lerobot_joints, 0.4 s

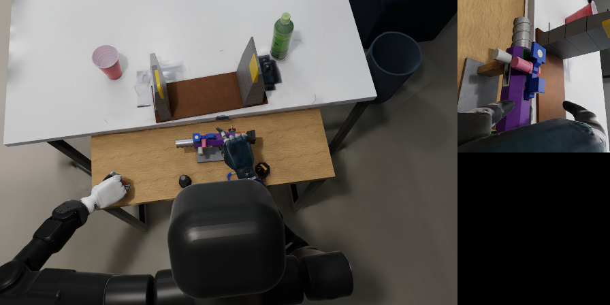R joints -11 -2 29 -12 -79 20 -1, 433 -15 111, 62 58 -53, 63 4 78, 55, tips -19 89 158, -25 162 173, -25 101 110, -42 106 103, -57 111 98. L joints -16 70 -49 -2 102 -4 24, 349 346 -14, 50 11 -86, 17 -99 -3, 64, tips 7 83 167, 3 156 184, 26 102 112, 42 102 104, 58 110 101. Camera 7 -12 1219, 32 -2 -95, -11 -99 -1
{"right_j1.pos": -10.5, "right_j2.pos": -1.8, "right_j3.pos": 29.5, "right_j4.pos": -11.7, "right_j5.pos": -79.2, "right_j6.pos": 20.1, "right_j7.pos": -0.8, "right_grip.pos": 74, "right_thumb_x.pos": -19.4, "right_thumb_y.pos": 89.0, "right_thumb_z.pos": 158.5, "right_index_x.pos": -24.6, "right_index_y.pos": 161.8, "right_index_z.pos": 172.8, "right_middle_x.pos": -24.8, "right_middle_y.pos": 100.7, "right_middle_z.pos": 109.6, "right_ring_x.pos": -41.7, "right_ring_y.pos": 105.6, "right_ring_z.pos": 103.0, "right_little_x.pos": -57.1, "right_little_y.pos": 111.3, "right_little_z.pos": 97.9, "left_j1.pos": -15.7, "left_j2.pos": 70.4, "left_j3.pos": -49.5, "left_j4.pos": -2.3, "left_j5.pos": 102.1, "left_j6.pos": -3.5, "left_j7.pos": 24.0, "left_grip.pos": 85, "left_thumb_x.pos": 6.7, "left_thumb_y.pos": 83.3, "left_thumb_z.pos": 166.6, "left_index_x.pos": 2.6, "left_index_y.pos": 156.3, "left_index_z.pos": 184.1, "left_middle_x.pos": 26.0, "left_middle_y.pos": 101.9, "left_middle_z.pos": 112.2, "left_ring_x.pos": 42.1, "left_ring_y.pos": 102.5, "left_ring_z.pos": 103.6, "left_little_x.pos": 57.8, "left_little_y.pos": 109.6, "left_little_z.pos": 101.0}

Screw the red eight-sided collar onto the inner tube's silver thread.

{"right_j1.pos": -8.0, "right_j2.pos": 2.3, "right_j3.pos": 26.2, "right_j4.pos": -10.9, "right_j5.pos": -86.3, "right_j6.pos": 21.6, "right_j7.pos": 3.2, "right_grip.pos": 81, "right_thumb_x.pos": -19.4, "right_thumb_y.pos": 89.7, "right_thumb_z.pos": 158.3, "right_index_x.pos": -24.7, "right_index_y.pos": 161.3, "right_index_z.pos": 172.8, "right_middle_x.pos": -24.8, "right_middle_y.pos": 100.7, "right_middle_z.pos": 109.6, "right_ring_x.pos": -41.7, "right_ring_y.pos": 105.6, "right_ring_z.pos": 103.0, "right_little_x.pos": -57.2, "right_little_y.pos": 111.3, "right_little_z.pos": 97.9, "left_j1.pos": -15.7, "left_j2.pos": 70.4, "left_j3.pos": -49.5, "left_j4.pos": -2.3, "left_j5.pos": 102.1, "left_j6.pos": -3.5, "left_j7.pos": 24.0, "left_grip.pos": 94, "left_thumb_x.pos": 6.7, "left_thumb_y.pos": 83.3, "left_thumb_z.pos": 166.6, "left_index_x.pos": 2.7, "left_index_y.pos": 155.8, "left_index_z.pos": 184.1, "left_middle_x.pos": 25.9, "left_middle_y.pos": 101.9, "left_middle_z.pos": 112.1, "left_ring_x.pos": 42.1, "left_ring_y.pos": 102.5, "left_ring_z.pos": 103.6, "left_little_x.pos": 57.8, "left_little_y.pos": 109.6, "left_little_z.pos": 101.0}
